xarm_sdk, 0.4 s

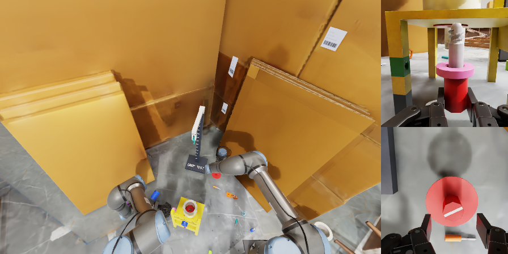R 728 -241 147, 0 0 -100, -23 -97 0, 56. L 372 171 61, -13 -99 0, -99 13 1, 26. Camera -73 52 1576, 70 -1 -72, 0 -100 2
right.set_servo_cartesian([728.0, -241.4, 146.6, 180.0, 0.0, -13.2])
right.set_gripper_position(547)
left.set_servo_cartesian([371.6, 171.4, 60.7, 103.5, -89.2, -21.0])
left.set_gripper_position(257)

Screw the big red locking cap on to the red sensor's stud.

right.set_servo_cartesian([726.6, -241.8, 101.4, 180.2, -0.3, -5.5])
left.set_servo_cartesian([371.6, 171.4, 60.8, 100.7, -89.2, -18.2])
left.set_gripper_position(0)
